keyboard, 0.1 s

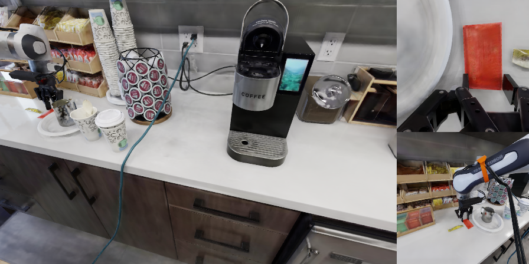R -688 466 797, -6 97 -23, -96 0 26, 47. Camera 478, 0 61 79, 100 0 0

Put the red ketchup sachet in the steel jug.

> d3 r20 s3 i1 e2 l2 x40
